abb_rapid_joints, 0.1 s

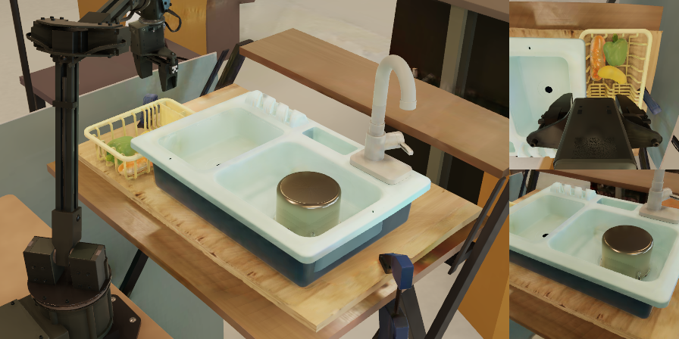R joints 39 17 -16 0 88 -144, 295 235 162, 1 0 -100, -4 100 0, 55. Camera -275 -656 665, 55 63 -54, 76 -65 1
MoveAbsJ [39.1,17.5,-16.0,-0.4,87.6,-144.1], vmax, fine, tool0;
g_MoveTo 54.6;

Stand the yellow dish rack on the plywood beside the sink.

Stop;
